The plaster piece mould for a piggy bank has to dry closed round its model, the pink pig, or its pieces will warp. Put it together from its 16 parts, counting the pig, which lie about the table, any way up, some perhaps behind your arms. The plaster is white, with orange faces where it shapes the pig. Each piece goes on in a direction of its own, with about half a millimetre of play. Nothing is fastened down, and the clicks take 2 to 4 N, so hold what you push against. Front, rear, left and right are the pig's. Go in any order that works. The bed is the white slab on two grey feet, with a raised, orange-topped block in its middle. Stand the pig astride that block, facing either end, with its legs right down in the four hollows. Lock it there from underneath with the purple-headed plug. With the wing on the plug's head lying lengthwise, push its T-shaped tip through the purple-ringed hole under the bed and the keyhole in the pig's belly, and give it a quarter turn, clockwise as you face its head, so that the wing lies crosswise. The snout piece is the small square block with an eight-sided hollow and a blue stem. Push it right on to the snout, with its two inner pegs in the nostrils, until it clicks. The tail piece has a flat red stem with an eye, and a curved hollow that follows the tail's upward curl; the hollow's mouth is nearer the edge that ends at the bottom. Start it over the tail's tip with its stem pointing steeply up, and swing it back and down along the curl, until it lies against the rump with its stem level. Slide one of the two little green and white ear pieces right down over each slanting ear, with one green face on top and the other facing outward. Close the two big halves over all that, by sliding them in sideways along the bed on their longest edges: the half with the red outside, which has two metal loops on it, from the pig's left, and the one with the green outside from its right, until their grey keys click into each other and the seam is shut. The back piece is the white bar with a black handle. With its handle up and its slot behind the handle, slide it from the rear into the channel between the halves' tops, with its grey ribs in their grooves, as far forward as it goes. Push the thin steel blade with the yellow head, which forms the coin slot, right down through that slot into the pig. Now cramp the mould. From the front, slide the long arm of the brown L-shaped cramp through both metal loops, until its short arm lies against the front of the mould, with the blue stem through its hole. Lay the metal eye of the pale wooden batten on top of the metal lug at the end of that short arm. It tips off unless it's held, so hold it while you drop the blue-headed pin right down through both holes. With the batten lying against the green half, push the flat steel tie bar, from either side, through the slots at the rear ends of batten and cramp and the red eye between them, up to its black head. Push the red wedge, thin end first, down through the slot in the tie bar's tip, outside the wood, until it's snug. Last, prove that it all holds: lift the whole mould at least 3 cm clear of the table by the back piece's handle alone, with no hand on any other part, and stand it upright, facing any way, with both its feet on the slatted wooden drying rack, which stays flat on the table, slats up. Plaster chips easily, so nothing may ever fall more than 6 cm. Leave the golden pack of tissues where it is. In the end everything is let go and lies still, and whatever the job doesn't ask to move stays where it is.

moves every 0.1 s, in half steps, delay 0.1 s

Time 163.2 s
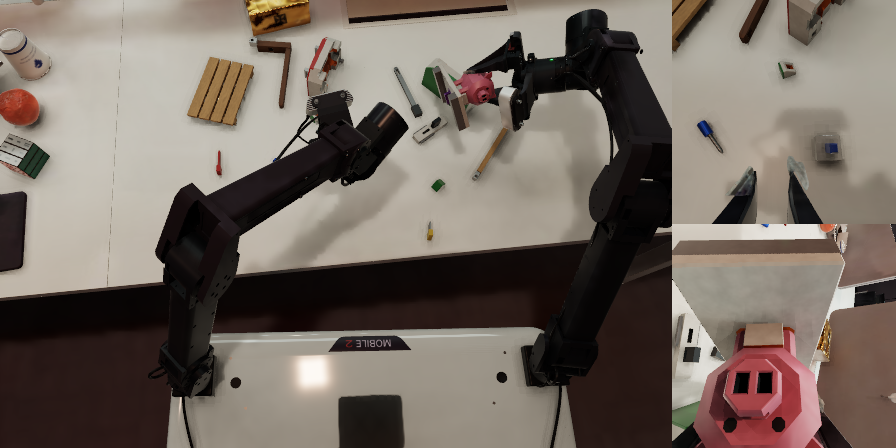C571 R561692382413545519465415539048 L500709358476578557595507531021

L552510500517494496500
L522498507513494499500
L509504513512494500500
L507510516511494502500
L509516515511496502500
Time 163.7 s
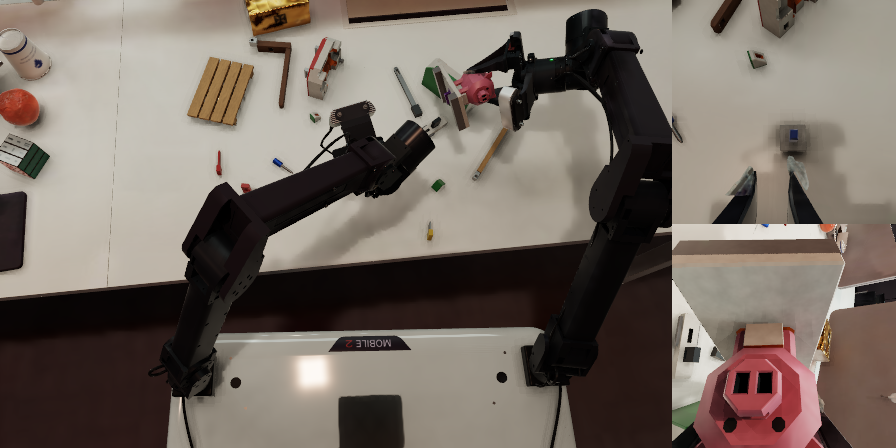C571 R561692382413545519465415539048 L507714358476575561594503533021

L509510513509496501500
L507504511510496499500
L505504510509496501500
L505504510509498501500
L504506509508498503500
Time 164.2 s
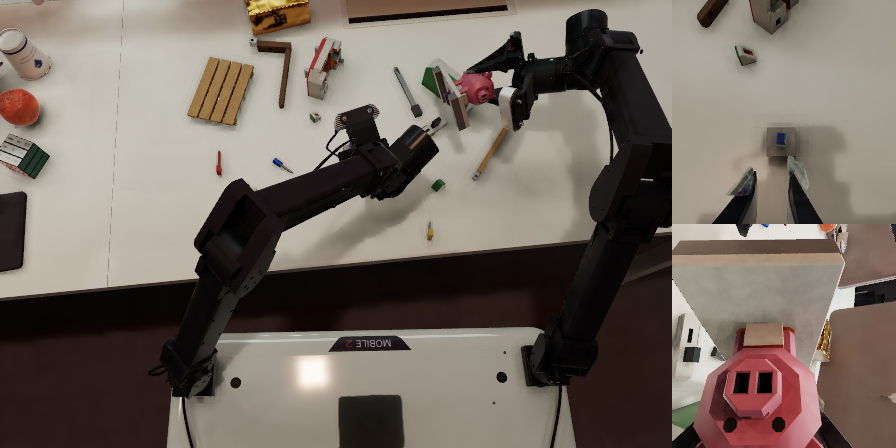C571 R561692382413545519465415539048 L510717360476574563594501535021

L504504509508498503500
L501500506506498501500
L500494504506498501500
L498492503506498501500
L496492502505498503500
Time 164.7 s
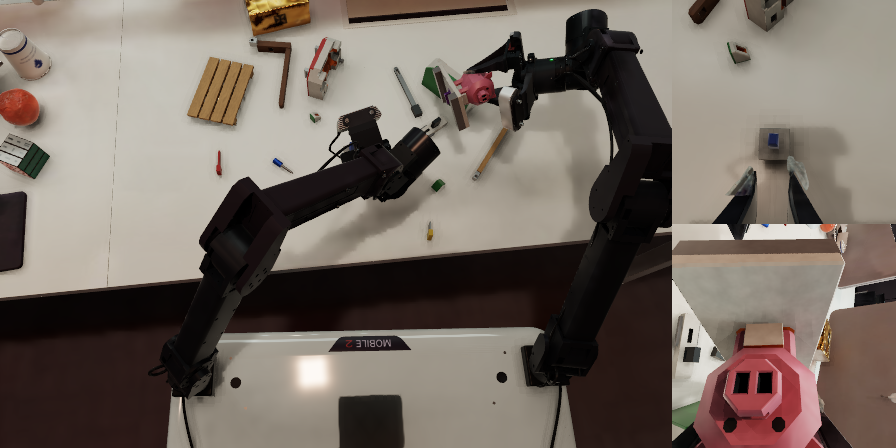C571 R561692382413545519465415539048 L511719360476573564594500535021

L496492502505498503500
L496492502
L497494501
L499496502
hold
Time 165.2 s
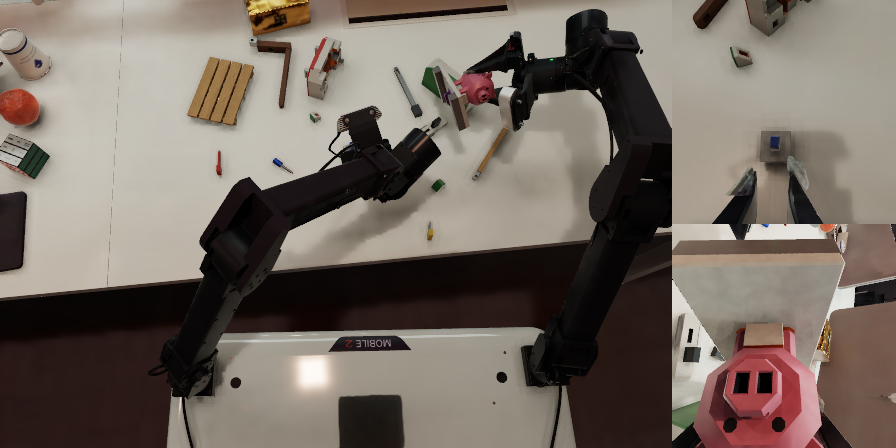C571 R561692382413545519465415539048 L510718361475572565594501535021

hold
hold
L498508511
L494518520
L492522524501502498500
L495516516
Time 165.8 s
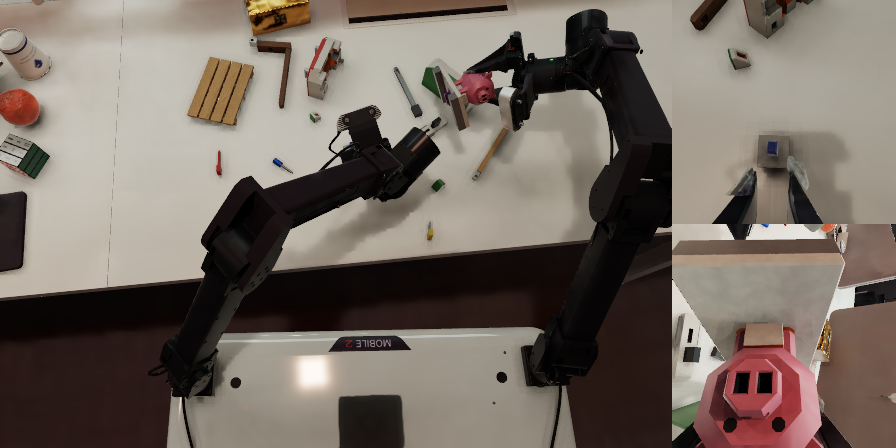C571 R561692382413545519465415539048 L509720364475571566593500536021

L498516511
L502516508
L499520509
L496520510
L496520510
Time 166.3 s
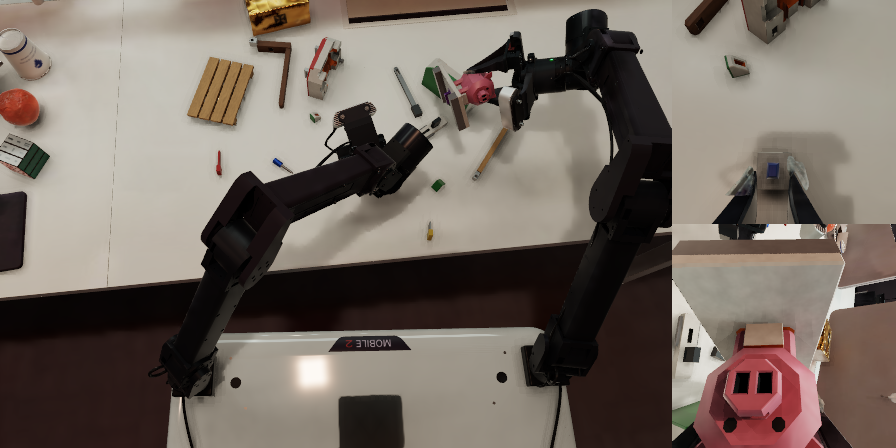C571 R561692382413545519465415539048 L508722366475570567593499536021

L499520509
L501516506
L502510501
L503506499
L503506499
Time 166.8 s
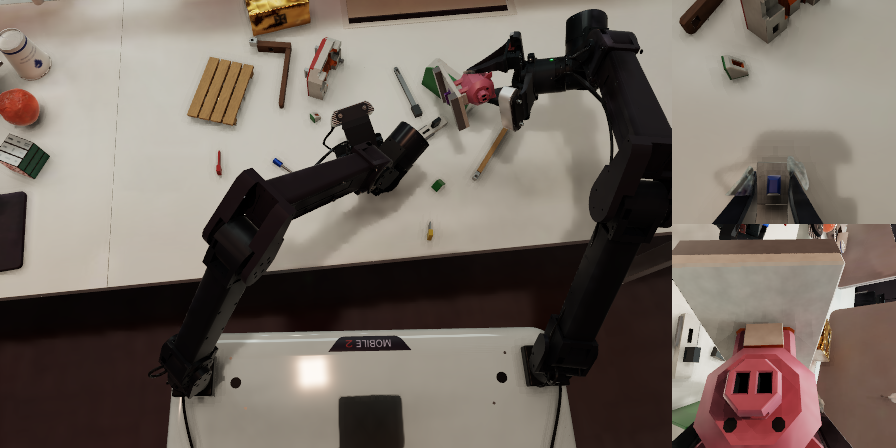C571 R561692382413545519465415539048 L507724367475570567593500536021

L503506499
L503506499
L500506500
L500504500
hold
hold
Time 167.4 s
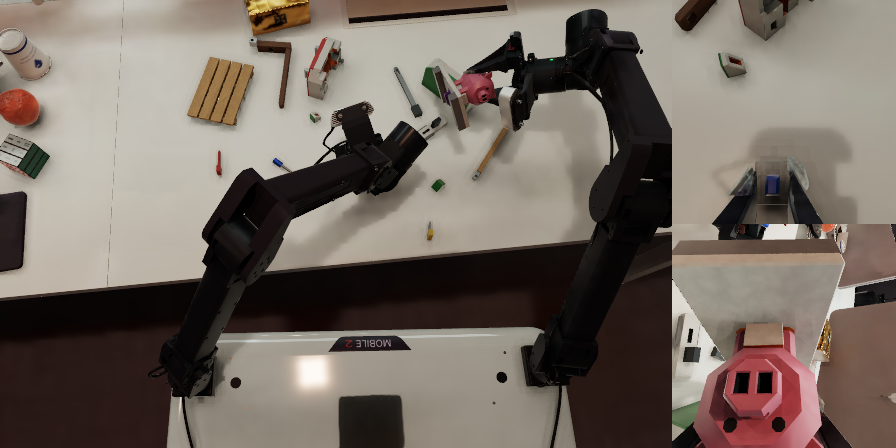C571 R561692382413545519465415539048 L508725367476571566594499535021

hold
L500500500500500500478
L500500500500500500478
L500500500500500500490
L500500500500500500493
L500500500500500500493
